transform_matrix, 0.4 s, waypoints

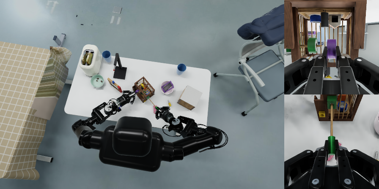R 296 -142 102, 48 51 -71, 73 -69 0, 14. L 404 52 98, 69 -67 -26, 69 72 0, 16. Camera 10 -71 1444, 28 5 -96, 14 -99 -1
right matrix: 0.491 0.725 0.482 0.296 0.514 -0.688 0.512 -0.142 0.703 -0.003 -0.711 0.102; gripper: 0.014
left matrix: -0.191 0.694 0.694 0.404 0.181 0.720 -0.670 0.052 -0.965 -0.002 -0.263 0.098; gripper: 0.016

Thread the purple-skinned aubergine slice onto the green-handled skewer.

right matrix: 0.485 0.726 0.487 0.304 0.510 -0.688 0.517 -0.134 0.710 -0.002 -0.704 0.102; gripper: 0.000
left matrix: -0.189 0.694 0.695 0.430 0.180 0.720 -0.670 0.026 -0.965 -0.002 -0.261 0.099; gripper: 0.015
